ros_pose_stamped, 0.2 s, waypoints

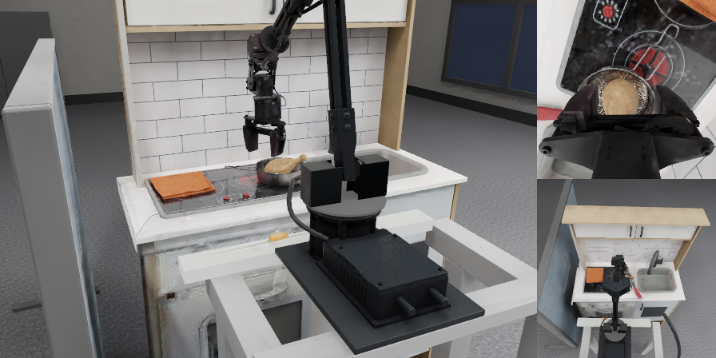R 316 -10 137, -3 -1 -100, 89 46 -3, 56. Camera -466 283 391, 87 -34 -36, -36 -93 0
pose: {position: {x: 0.3157, y: -0.0103, z: 0.1369}, orientation: {x: -0.520, y: -0.854, z: 0.011, w: 0.009}}
gripper: {position: 0.0560}

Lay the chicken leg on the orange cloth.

pose: {position: {x: 0.3157, y: -0.0222, z: 0.1387}, orientation: {x: -0.555, y: -0.832, z: 0.006, w: 0.006}}
